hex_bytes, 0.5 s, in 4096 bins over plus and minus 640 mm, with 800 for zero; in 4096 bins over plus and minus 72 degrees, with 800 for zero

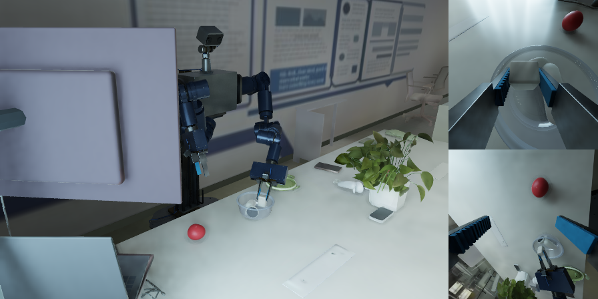R -83 511 1151, 24 93 -28, -35 35 87, 92. L 168 697 1299, -29 63 -72, -93 1 38, 34. Base. Camera 783, 0 34 94, 100 0 0

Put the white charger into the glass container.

80080080080080080000F7B77FD83A800800800CF2800800800
